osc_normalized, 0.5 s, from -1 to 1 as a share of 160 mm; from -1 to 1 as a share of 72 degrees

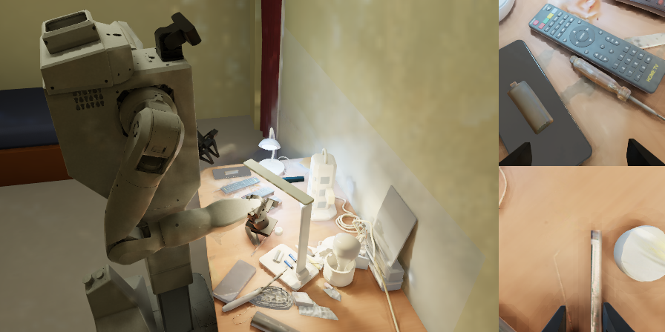R 364 -119 18, 34 26 -91, 60 -80 0, 23. L 304 308 110, 50 -49 -72, -71 -71 -1, 57. Camera -140 -1201 1141, 31 77 -56, 93 -37 0

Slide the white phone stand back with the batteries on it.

[0.008, -0.007, -0.018, -0.003, 0.005, 0.008, 1.00, 0.000, 0.000, 0.000, 0.000, 0.000, 0.000, -0.28]
